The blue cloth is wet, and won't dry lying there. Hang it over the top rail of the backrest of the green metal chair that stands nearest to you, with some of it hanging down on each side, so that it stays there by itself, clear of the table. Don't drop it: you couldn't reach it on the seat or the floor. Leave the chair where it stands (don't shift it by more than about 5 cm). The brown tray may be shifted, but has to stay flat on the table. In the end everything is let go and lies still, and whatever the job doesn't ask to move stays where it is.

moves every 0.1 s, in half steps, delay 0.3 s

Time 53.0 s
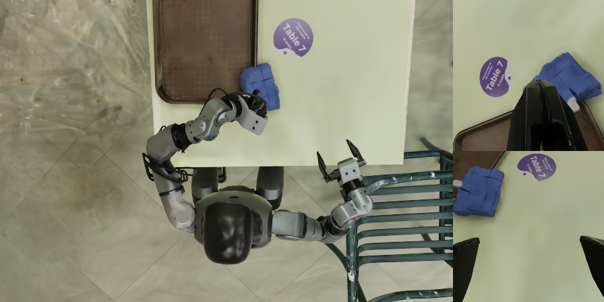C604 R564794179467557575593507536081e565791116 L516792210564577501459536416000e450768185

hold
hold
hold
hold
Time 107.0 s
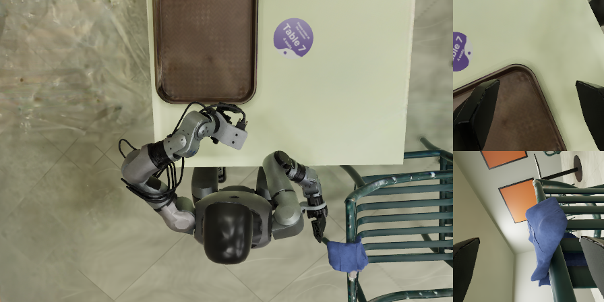C604 R565822097521496402531595502081e525800163 L497782199549587488457512410065e439747177

hold
hold
hold
R506510497
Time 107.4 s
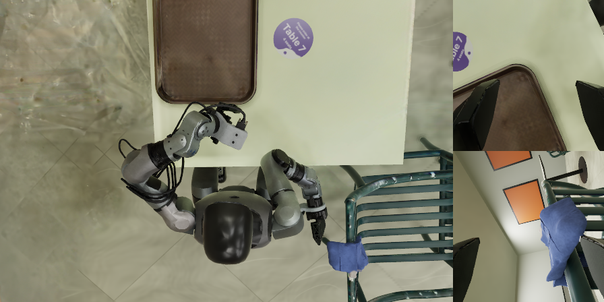C604 R565820097520494402531595501081e524799164 L497782199549587488457512410065e439747177

R511520493
R517528490
R519530490
R519530490
R519530490
R517530492
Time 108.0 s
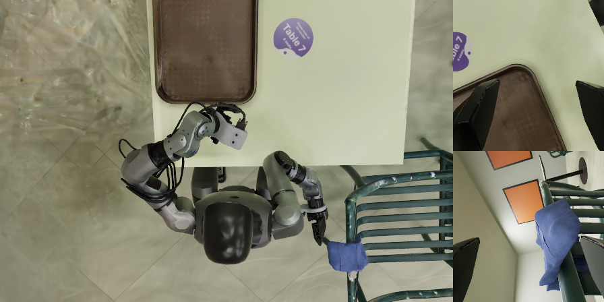C604 R567824094520494402530595500081e527801162 L497782199549587488457512410065e439747177

R517522486
R516516478
R516510474
R516512474
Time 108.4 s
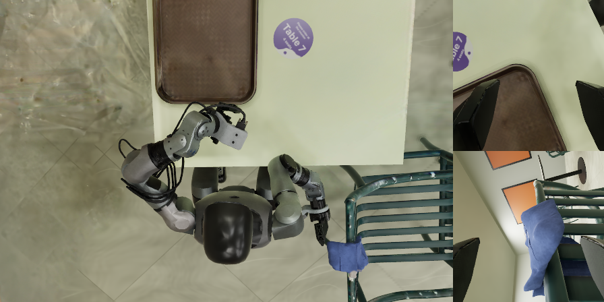C604 R569828092520494402530596500081e531804159 L497782199549587488457512410065e439747177

R516508474504500500493
R514506477504500500493
R512504477
R510502479
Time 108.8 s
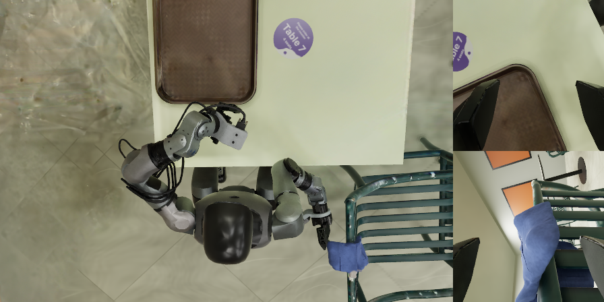C604 R572830087520494402530596501078e533805156 L497782199549587488457512410065e439747177

R510500479
R509500485
R509500487
R509500487
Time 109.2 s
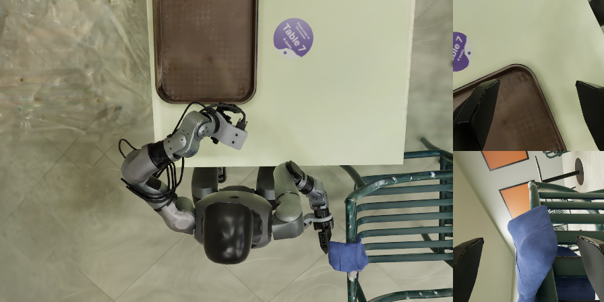C604 R573830084520496402529596502075e534806153 L497782199549587488457512410065e439747177

R509498485
R509498485
R509498485
R509498487
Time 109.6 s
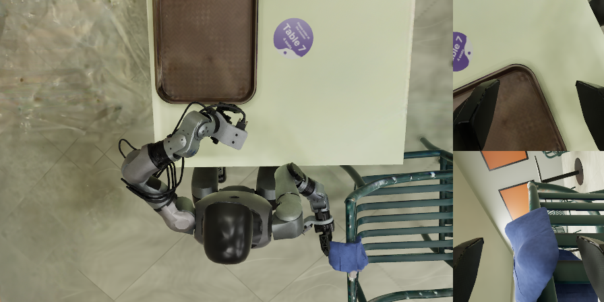C604 R573830082520496402529596502075e535807152 L497782199549587488457512410065e439747177

R507498489
R507498489
R507498489
R507498489
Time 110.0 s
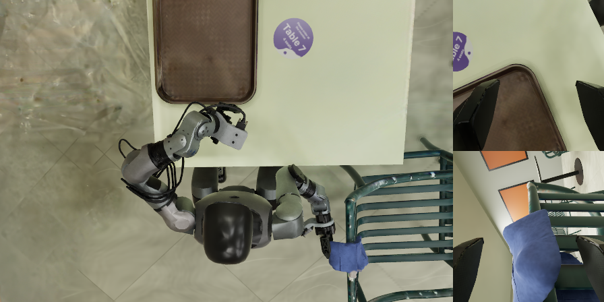C604 R574830080520496402529596502075e536807150 L497782199549587488457512410065e439747177

R507498487
R507498489
R505498493500500498460
R504498496500500498460
